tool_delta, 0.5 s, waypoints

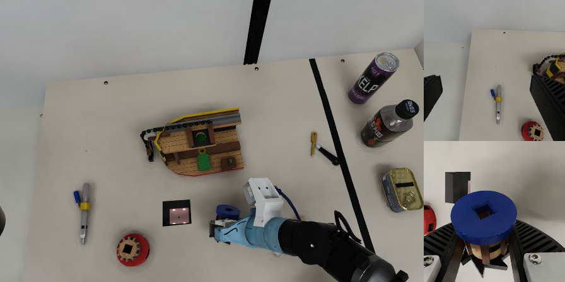R 27 655 79, -54 81 21, 84 52 15, 42. L -330 372 58, -7 62 78, 99 -3 11, 95. Camera 710, 0 92 39, 100 0 0

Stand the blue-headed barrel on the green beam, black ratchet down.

R545488501496542473458 L500500500
